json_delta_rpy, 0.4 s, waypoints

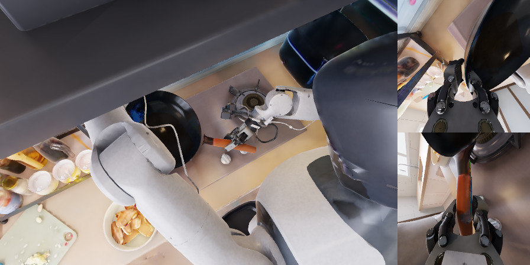R 314 29 108, -7 82 -57, 57 -43 -70, 33. L 541 327 213, 7 -10 -99, -59 -81 4, 3. Camera 86 281 968, 35 -20 -92, -49 -87 0

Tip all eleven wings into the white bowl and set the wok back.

{"right": {"position": {"x": 3.1, "y": -0.6, "z": -1.8}, "rotation": {"roll": 1.0, "pitch": 0.4, "yaw": 0.2}, "grip": 0.00}, "left": {"position": {"x": 4.9, "y": 0.4, "z": -11.7}, "rotation": {"roll": 0.6, "pitch": 0.8, "yaw": -0.5}, "grip": 0.00}}
